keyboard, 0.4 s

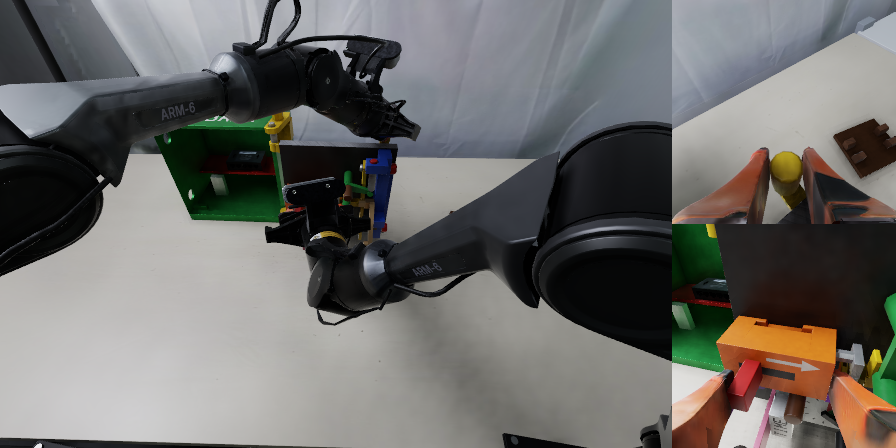R -42 358 402, -21 30 93, 98 3 21, 66. L 84 238 480, 53 57 63, 76 1 -64, 20. Camera 481, 0 70 72, 100 0 0

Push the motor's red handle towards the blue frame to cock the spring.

R> d5 w1 x23 L> x20
